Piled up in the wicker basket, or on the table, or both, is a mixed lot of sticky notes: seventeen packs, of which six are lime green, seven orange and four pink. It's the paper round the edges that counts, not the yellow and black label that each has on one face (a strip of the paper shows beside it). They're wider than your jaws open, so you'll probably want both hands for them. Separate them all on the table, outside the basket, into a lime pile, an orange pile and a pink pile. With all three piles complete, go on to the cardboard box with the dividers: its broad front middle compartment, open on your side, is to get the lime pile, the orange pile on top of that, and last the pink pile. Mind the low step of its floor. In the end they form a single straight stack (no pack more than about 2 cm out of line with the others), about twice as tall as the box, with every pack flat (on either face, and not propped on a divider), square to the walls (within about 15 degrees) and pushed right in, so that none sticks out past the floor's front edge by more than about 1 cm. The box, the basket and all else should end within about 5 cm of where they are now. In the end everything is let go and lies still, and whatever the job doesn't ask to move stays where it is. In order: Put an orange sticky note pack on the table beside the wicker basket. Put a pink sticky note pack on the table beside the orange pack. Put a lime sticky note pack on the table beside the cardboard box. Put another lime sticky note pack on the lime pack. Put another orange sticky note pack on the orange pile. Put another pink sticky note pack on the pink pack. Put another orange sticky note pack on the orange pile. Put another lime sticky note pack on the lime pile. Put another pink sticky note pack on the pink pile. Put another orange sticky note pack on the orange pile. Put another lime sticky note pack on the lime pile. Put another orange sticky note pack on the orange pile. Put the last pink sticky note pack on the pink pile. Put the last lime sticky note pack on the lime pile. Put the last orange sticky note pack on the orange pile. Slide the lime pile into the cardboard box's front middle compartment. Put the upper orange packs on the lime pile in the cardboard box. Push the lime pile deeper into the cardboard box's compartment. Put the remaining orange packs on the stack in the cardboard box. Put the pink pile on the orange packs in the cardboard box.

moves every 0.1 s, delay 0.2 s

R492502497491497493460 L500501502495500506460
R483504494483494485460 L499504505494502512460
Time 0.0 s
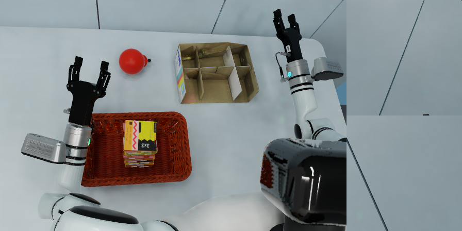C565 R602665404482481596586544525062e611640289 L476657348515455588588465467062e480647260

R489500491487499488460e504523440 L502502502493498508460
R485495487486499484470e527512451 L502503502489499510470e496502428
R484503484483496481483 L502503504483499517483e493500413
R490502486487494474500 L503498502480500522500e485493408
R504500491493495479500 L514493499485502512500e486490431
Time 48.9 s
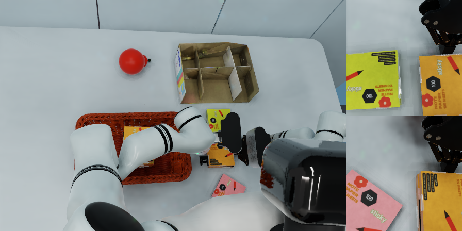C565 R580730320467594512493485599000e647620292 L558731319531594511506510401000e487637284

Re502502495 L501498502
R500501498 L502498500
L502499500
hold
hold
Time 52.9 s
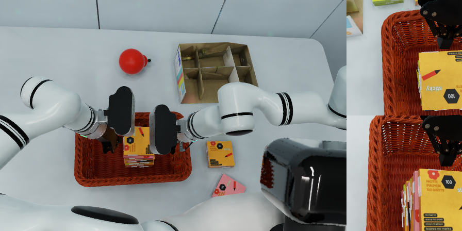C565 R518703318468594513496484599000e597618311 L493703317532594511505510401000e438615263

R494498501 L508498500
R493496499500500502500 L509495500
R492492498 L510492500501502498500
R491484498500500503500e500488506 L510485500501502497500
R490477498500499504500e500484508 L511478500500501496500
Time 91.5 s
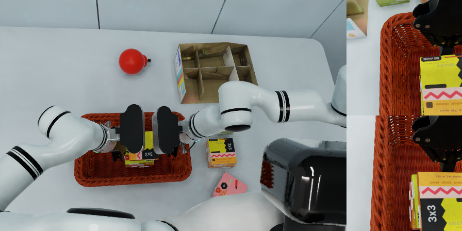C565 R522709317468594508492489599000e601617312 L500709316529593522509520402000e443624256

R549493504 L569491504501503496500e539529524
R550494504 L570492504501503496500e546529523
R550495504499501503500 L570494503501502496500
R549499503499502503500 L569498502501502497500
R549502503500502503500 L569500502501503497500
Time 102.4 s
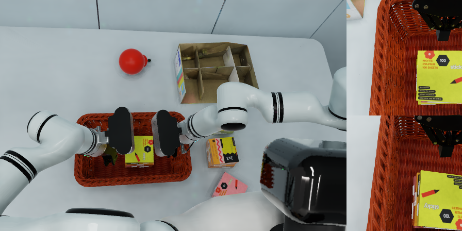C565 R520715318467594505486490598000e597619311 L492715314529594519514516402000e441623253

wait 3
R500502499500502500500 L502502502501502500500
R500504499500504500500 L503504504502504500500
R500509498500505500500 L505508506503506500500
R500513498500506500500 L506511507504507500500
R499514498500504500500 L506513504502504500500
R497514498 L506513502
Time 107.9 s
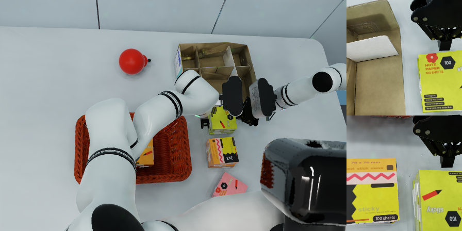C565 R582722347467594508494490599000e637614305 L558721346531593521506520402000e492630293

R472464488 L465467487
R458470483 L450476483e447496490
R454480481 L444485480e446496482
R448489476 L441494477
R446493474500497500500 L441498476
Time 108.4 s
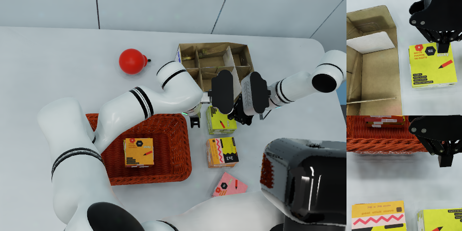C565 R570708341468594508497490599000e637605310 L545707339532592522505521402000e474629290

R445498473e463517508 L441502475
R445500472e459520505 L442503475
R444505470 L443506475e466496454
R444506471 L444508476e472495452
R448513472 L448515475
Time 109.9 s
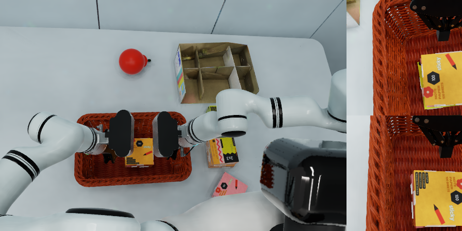C565 R521717317468594508495490599000e597620310 L493717316531593521505520402000e443625253

R496514497 L505513498
R497517496 L506516497
R496516497 L505516499
R495510497 L505509500
R494503497 L507502500
R493499498 L508499500
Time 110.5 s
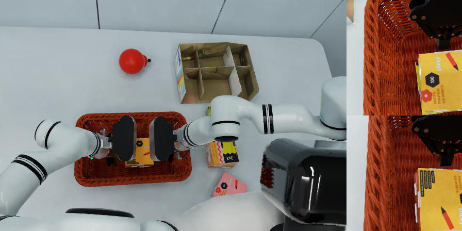C565 R519723317468594508495490599000e594623307 L495724316531593521505520402000e445628253

R492498499 L509498500
R493496499500500501500 L508496500
R492492498500499503500 L509493500501501498500
R491484498500499504500e502489509 L510485501501501497500
R490477498499500504500e502485511 L510478501501500496500
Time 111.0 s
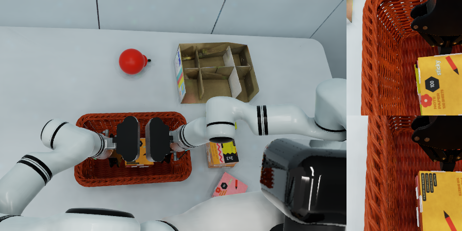C565 R518724317469595508495490599000e592623307 L496723315529593521505520402000e446629253

R489482500500499503500 L509484502501501497500
R490491499 L510493500
R491495497500499503500 L510496500e503504499
R491495497500499503500 L510496500
R491496497 L511497500
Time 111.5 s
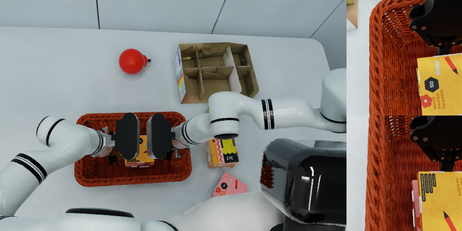C565 R518719317468594508495490599000e593619310 L496719316530593521505521402000e444627253

R491496497 L511497500
R491496497 L511497501
R491496497 L510497501
R495485497 L515485501
R500474497 L520474501
R515470501 L534471504
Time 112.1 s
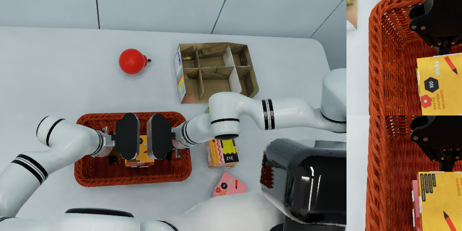C565 R518718317468594508495489599000e595618310 L496718315530593521505520402000e445628253

R527471502500499503500 L546473505
R540477504 L560477505501502497500
R547482504 L566482505501502497500
R551487505 L571485505502503497500e543526526
R551490505 L571488505502503497500e549525525
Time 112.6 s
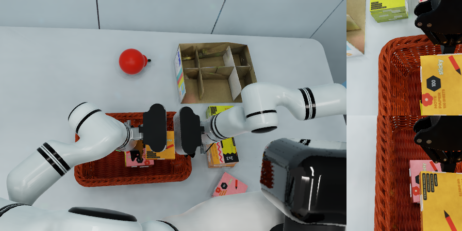C565 R534707317468594508494490599000e611612314 L512708316529593521507519402000e450631261

R552494505 L573492504501502496500
R552497504 L572495503501502496500
R548505503e549493475 L569503502501502496500
R546512503e542498472 L566510502501502497500
R532521501499501503500 L552517501501502497500e530499516
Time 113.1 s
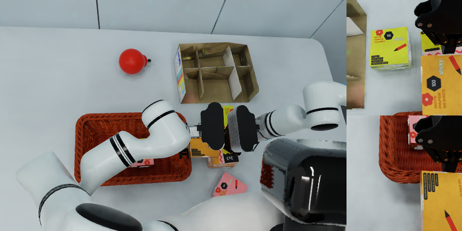C565 R564706319468594508493489599000e637605310 L542707319529593521507520402000e472640273

R521526501 L541521501501502496500e518497513
R504522500499501503500 L525520502501502497500
R496519499499501503500e501522488 L517517500501502497500
R500511499500500502500e504517487 L503509499500501499500
R508505496499502500500 L493502498500500500500e488492511
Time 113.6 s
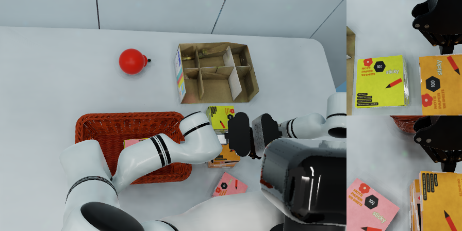C565 R580718321468595508493489599000e648607301 L558719320530593522506521402000e484641278

R506501499 L494499499e489492511
R503500501 L494499503
L500499502
hold
hold
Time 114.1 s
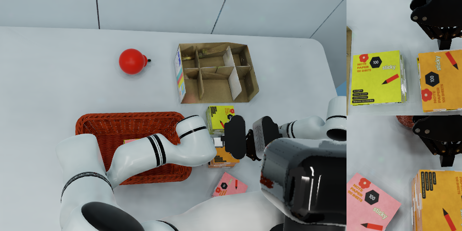C565 R581720320468594508494490599000e649610298 L557720319531593521506521402000e481639280

R499488500 L498488500
R497477500 L496477500
R483468500 L483468500
R472464499 L468465499499500501500e468483510
R456470498 L452474499e457482501
R449480497 L444482500499500501500
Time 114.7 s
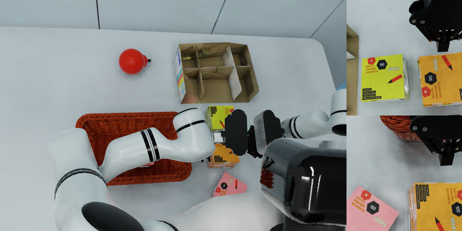C565 R577710320468594508496491599000e648607301 L553710318531593521506520402000e476637281

R443488494 L439492498
R441493494 L438496498
R441498493 L439501496498499500500
R440501493 L439504496e465485463
R442508492 L439510496498498501500e473489462
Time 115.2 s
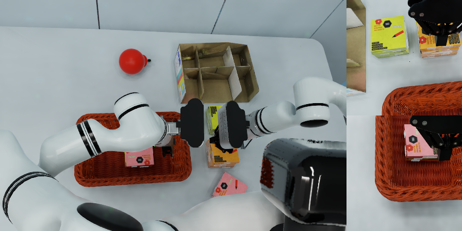C565 R552703319468595508496490599000e630611310 L526702317532593519504519402000e454628275

R443513492e446518498 L441516494497497501500
R451524492 L450526495498497500500
R458533491 L458534497
R475534493 L476533495
R486528494 L490528497
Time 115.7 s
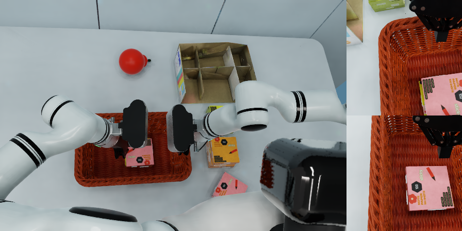C565 R526711318468594509495489599000e605619311 L498711316531593517504517402000e441622260

R496516496 L501515499
R498505497 L501505499
R499500498
R500500499
hold
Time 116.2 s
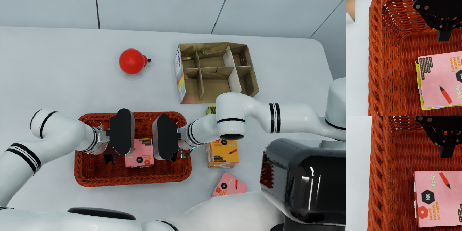C565 R521720317468594508494490599000e598624307 L493720316531594517506516401000e442624257

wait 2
R498506501500498500500 L502506498499497500500
R496512502500495500500 L503511497499494500500
R495516501499496500500 L505515497500496500500
R494517499499498501500 L505518499
R493510498 L506511500
R492503496e489495501 L508502501
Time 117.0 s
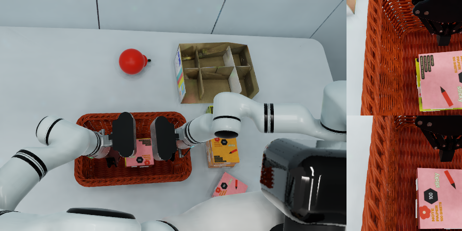C565 R520725318467594506488490599000e596624306 L494725315530594518511516402000e444627255

R491498497e489492503 L508498502
R491496500 L508498501
R492495500 L508495501500500499500
R491492498500499502500 L509492501500501498500
R490484497500499504500 L509484502501501497500
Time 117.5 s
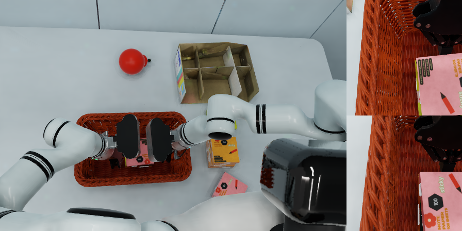C565 R518726318468595506488490599000e592623306 L496726315529594518512515402000e446629256

R490477497500500504500 L510478503501501497500
R490483498500500503500 L510484503501500497500
R490491499500499503500e498493504 L509492502e502502498
R490495497499499503500 L509496501
R490495498499499503500 L510497501
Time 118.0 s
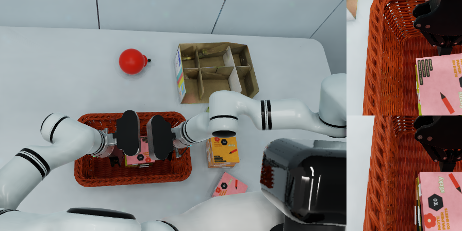C565 R518722317468594506489490599000e593621308 L496721315530594518512515402000e444627256

R489495498500499503500 L509496502
R489495498500500503500 L509496502
R489495497500499503500 L509496502
R490495496500499503500 L509497501
R490495496500499503500 L509497501
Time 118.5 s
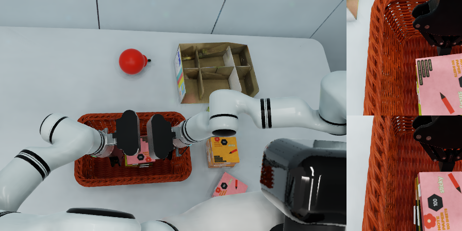C565 R518721318468595506489490599000e593620309 L496721315530594518512515402000e445627255

R491484496499499503500 L511485501
R493472496499500503500 L512473501501502498500
R502462496500503505500 L521463503501505498500
R512457494500504505500 L531459502501507498500
R528467493500507506500 L548467502501511497500
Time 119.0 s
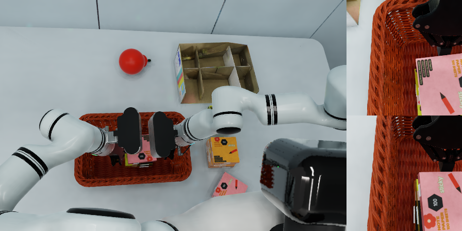C565 R519715317468594506491490599000e597618311 L497715314530594517511515402000e444626256

R538478493501510508500 L558478501501514497500
R546490489500512507500 L566489498501516497500e529518532
R547496488500513507500 L568495497501516497500e536521530
R547498483501513508500 L569498491500515496500
R545498480501513508500 L568498487500516496500
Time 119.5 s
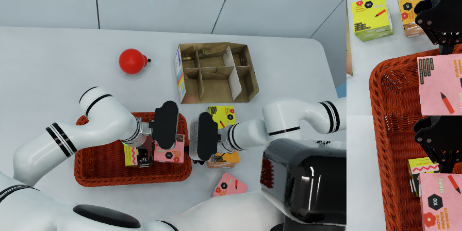C565 R540705312463592513510490599000e621617309 L518705314532594511491515401000e450627270

R543498476501513507500 L565498481500516497500
R541498474502514507500e556514422 L564497478500516497500
R538499471502513507500e550508409 L561499474500516496500
R535501468501514508500 L558500472500515496500e539509511
R527505473501511507500 L550504475499512497500
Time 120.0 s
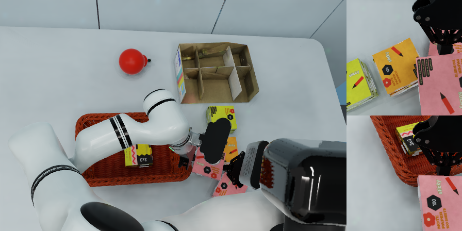C565 R566707300460588525533488594000e650623282 L545707307534594503467515407000e468633282

R520509478501508505500 L543508478499510497500
R512513485502505504500e502492445 L534512482499508496500
R507515489502504504500e495497452 L529514485499506496500e515499505
R502518492501504505500 L523517488499504497500e512498506
R498520494501502504500 L519519490499503497500
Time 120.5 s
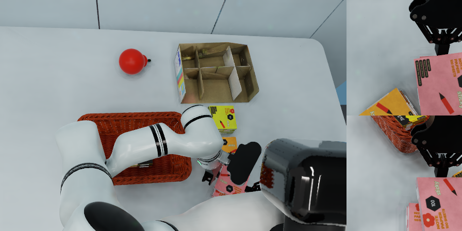C565 R581714289460585534549489587000e660619248 L562714299534594497451515414000e482636284

R494518498501501503500 L515518492499502497500
R491515500501500503500 L512516493
R497509499500500502500 L503508500500500499500e500495507
R504504495499500501500 L495502504501500500500e495490512
R504500497 L496499506
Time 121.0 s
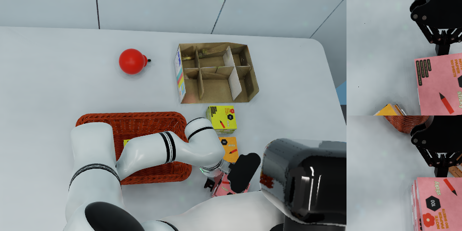C565 R584725285460585535552489585000e656622239 L565725296535594495448515416000e486637285

R504501498e499498494 L498499503
Re498500495
hold
hold
hold
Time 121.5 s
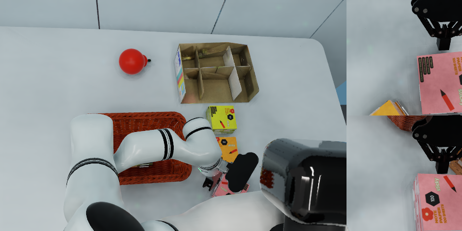C565 R585726284459584535552490585000e656621237 L564725297535594496448515416000e484634287

R499488501 L498488501
R497476502 L497476502
R489464510500496499500 L487465509500496500500
R483458517499493497500 L476460514500493501500
R470466530500489497500 L460471522500490501500
R461479536499486496500e484524577 L450482525499487501500
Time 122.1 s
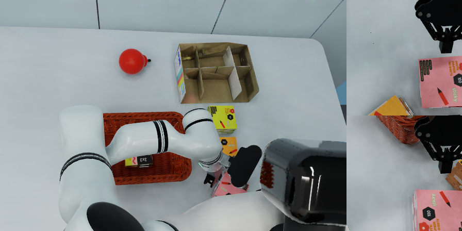C565 R582715286459585533550491586000e658619244 L562714299535593496452515414000e479631289

R452487539499484496500e468526582 L442493525499484502500
R445491535499484497500 L443497523499485501500
R444494531500484496500 L441500518498484501500
R443494529500484496500 L440499516499484501500
R441494523500484496500 L440499509499485501500e466495464
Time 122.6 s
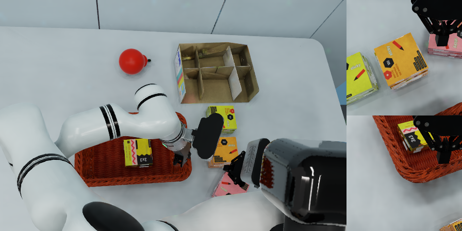C565 R562708303461590520527490596000e647627281 L537706311534594503473513405000e459625284

R441494519500484496500 L439499505499484501500e470495460
R439499514500484496500 L439505498498484500500
R440504512500485495500 L439509497498485500500
R449520507500488496500 L449525497498487501500
R459534505500491498500 L461539498498490501500
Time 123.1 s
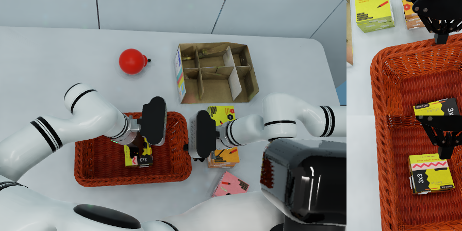C565 R535707315465593509499490599000e618624306 L507706315533594511499512401000e444621268

R478536500499496499500 L480538497499494500500e509518483
R489529497499499500500 L494531498500497499500e512519490
R496516496e491501498 L502516499
R498505497e496497502 L501505499
R497499500
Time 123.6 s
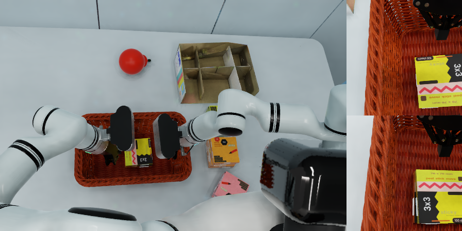C565 R521722318467594506488490599000e599626306 L493722315530594514511511401000e443625258

hold
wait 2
R499502501 L500502501502499500500
R498504502500499501500 L500504502504499501500
R496508502 L501508502506499501500
R494512502499500502500 L502511503507500501500
